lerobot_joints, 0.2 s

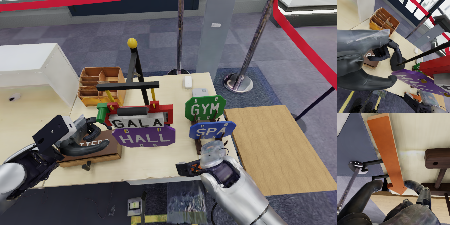R joints -26 -2 36 -72 72 54 33, 399 -196 35, -17 -50 -85, 98 -13 -13, 39, tips 72 93 129, 61 142 130, 38 110 68, 21 117 74, -1 120 70. L joints -35 36 -50 -92 24 1 2, 434 144 254, -1 -93 -38, -100 1 2, 35, tips 55 -98 135, 43 -146 137, 17 -115 74, -1 -124 83, -22 -128 77. Camera 227 -36 638, 58 0 -82, -4 -100 -3
{"right_j1.pos": -26.1, "right_j2.pos": -2.3, "right_j3.pos": 36.2, "right_j4.pos": -71.9, "right_j5.pos": 72.4, "right_j6.pos": 53.9, "right_j7.pos": 32.8, "right_grip.pos": 38, "right_thumb_x.pos": 72.0, "right_thumb_y.pos": 93.0, "right_thumb_z.pos": 129.4, "right_index_x.pos": 60.5, "right_index_y.pos": 141.7, "right_index_z.pos": 130.3, "right_middle_x.pos": 37.6, "right_middle_y.pos": 110.2, "right_middle_z.pos": 68.0, "right_ring_x.pos": 20.6, "right_ring_y.pos": 116.6, "right_ring_z.pos": 74.0, "right_little_x.pos": -0.9, "right_little_y.pos": 119.9, "right_little_z.pos": 69.7, "left_j1.pos": -34.7, "left_j2.pos": 35.9, "left_j3.pos": -49.7, "left_j4.pos": -91.8, "left_j5.pos": 23.8, "left_j6.pos": 1.5, "left_j7.pos": 1.9, "left_grip.pos": 34, "left_thumb_x.pos": 54.5, "left_thumb_y.pos": -98.0, "left_thumb_z.pos": 135.4, "left_index_x.pos": 42.7, "left_index_y.pos": -146.1, "left_index_z.pos": 136.7, "left_middle_x.pos": 16.9, "left_middle_y.pos": -115.4, "left_middle_z.pos": 74.3, "left_ring_x.pos": -0.8, "left_ring_y.pos": -124.4, "left_ring_z.pos": 83.5, "left_little_x.pos": -22.3, "left_little_y.pos": -127.9, "left_little_z.pos": 77.2}

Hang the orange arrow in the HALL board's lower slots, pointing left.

{"right_j1.pos": -26.1, "right_j2.pos": -2.3, "right_j3.pos": 36.2, "right_j4.pos": -71.9, "right_j5.pos": 72.4, "right_j6.pos": 53.9, "right_j7.pos": 32.8, "right_grip.pos": 41, "right_thumb_x.pos": 72.0, "right_thumb_y.pos": 93.6, "right_thumb_z.pos": 129.3, "right_index_x.pos": 60.5, "right_index_y.pos": 141.6, "right_index_z.pos": 130.3, "right_middle_x.pos": 37.6, "right_middle_y.pos": 110.2, "right_middle_z.pos": 68.0, "right_ring_x.pos": 20.6, "right_ring_y.pos": 116.6, "right_ring_z.pos": 74.0, "right_little_x.pos": -0.9, "right_little_y.pos": 119.9, "right_little_z.pos": 69.7, "left_j1.pos": -34.5, "left_j2.pos": 36.7, "left_j3.pos": -49.4, "left_j4.pos": -92.0, "left_j5.pos": 24.3, "left_j6.pos": 1.1, "left_j7.pos": 1.5, "left_grip.pos": 38, "left_thumb_x.pos": 54.5, "left_thumb_y.pos": -98.8, "left_thumb_z.pos": 135.2, "left_index_x.pos": 42.6, "left_index_y.pos": -145.6, "left_index_z.pos": 136.6, "left_middle_x.pos": 16.9, "left_middle_y.pos": -115.4, "left_middle_z.pos": 74.2, "left_ring_x.pos": -0.8, "left_ring_y.pos": -124.4, "left_ring_z.pos": 83.4, "left_little_x.pos": -22.3, "left_little_y.pos": -127.9, "left_little_z.pos": 77.2}
